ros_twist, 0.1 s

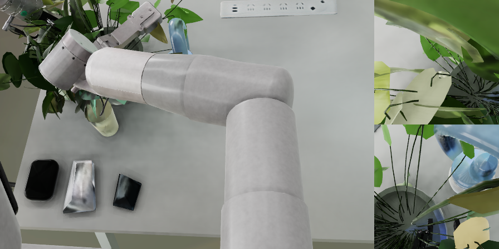R 524 33 117, 49 -15 -86, -68 -68 -27, 35. L 633 161 119, 22 -43 -88, -70 -70 17, 35. Camera 9 -211 857, 46 14 -88, 5 -99 -13

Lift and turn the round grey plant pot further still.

right_twist: {linear: {x: -0.008, y: 0.002, z: -0.010}, angular: {x: 0.03, y: 0.04, z: -0.01}}
right_gripper: {position: 0.036}
left_twist: {linear: {x: 0.000, y: 0.000, z: 0.000}, angular: {x: 0.00, y: 0.00, z: 0.00}}
left_gripper: {position: 0.036}
